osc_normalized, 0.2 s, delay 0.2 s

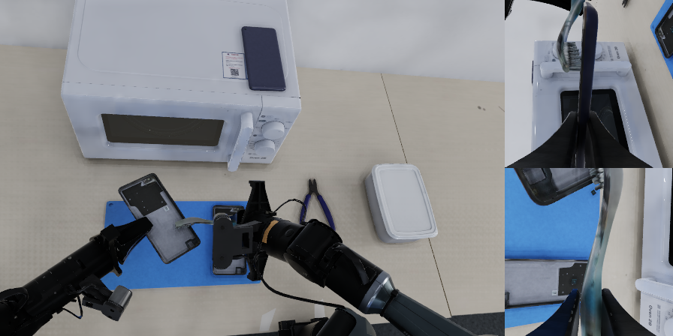R 205 -142 183, 43 29 -86, 90 -1 44, 14. L 198 18 197, 62 -76 -18, -9 16 -98, 6. Camera -5 -10 867, 41 -22 -88, -8 -98 21

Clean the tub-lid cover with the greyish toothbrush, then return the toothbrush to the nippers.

[-0.017, 0.021, 0.012, 0.001, -0.006, 0.025, 1.00, 0.000, 0.000, 0.000, 0.000, 0.000, 0.000, 1.00]
